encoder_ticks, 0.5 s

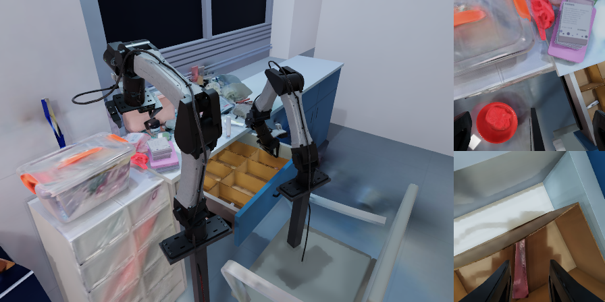R joints -9 123 63 -38 25 86, 293 -348 -56, -18 -41 -90, -98 8 16, 33. L joints 14 77 97 -84 7 11, 271 276 308, 45 -1 -89, 1 -100 2, 98. Camera -552 489 702, 70 -47 -54, -56 -83 0
1948,3445,2765,1617,2335,3024,33,2203,2924,3155,1088,2123,2174,98

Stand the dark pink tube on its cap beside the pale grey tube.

1952,3538,2700,1820,2323,3024,33,2203,2924,3155,1088,2123,2174,98
